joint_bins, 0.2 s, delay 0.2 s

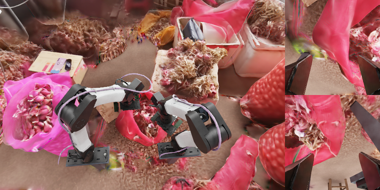R joints 24 74 27 -46 7 72, 116 -162 319, 0 -12 -99, -74 -67 8, 87. L joints -45 102 59 -36 -19 -47, 246 30 342, 36 11 -93, 8 -99 -8, 87. Camera -185 -41 1190, 52 -3 -85, -7 -100 -1

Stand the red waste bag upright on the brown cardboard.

128 157 115 169 128 129 255 128 142 119 153 128 128 255
